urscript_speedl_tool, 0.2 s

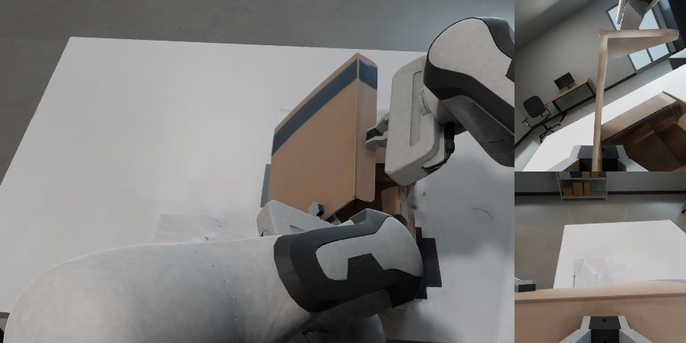R 165 610 591, -68 71 15, 20 -2 98, 0. L 88 671 501, -4 20 98, 86 50 -7, 5. Camera 926, 0 76 65, 100 1 0

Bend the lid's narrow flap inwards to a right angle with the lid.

speedl(in_tool([-0.003, 0.000, 0.000, 0.03, -0.01, 0.00]), a=5) # right
rq_move(249) # right
speedl(in_tool([0.000, 0.000, 0.000, 0.00, 0.00, 0.00]), a=5) # left
rq_move(249) # left
